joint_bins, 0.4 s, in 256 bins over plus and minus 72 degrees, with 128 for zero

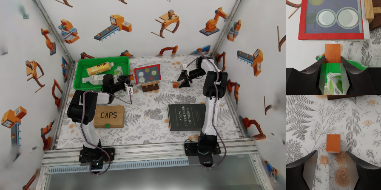R joints -8 142 117 -81 -59 -108, 449 -245 43, -1 87 -50, 100 2 0, 53. L joints -15 107 49 41 39 79, 463 103 113, 57 -79 -22, -45 -8 -89, 25. Camera -193 27 950, 52 -1 -85, -5 -100 -2

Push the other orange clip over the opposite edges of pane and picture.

129 128 125 133 128 130 142 128 128 128 128 128 128 0
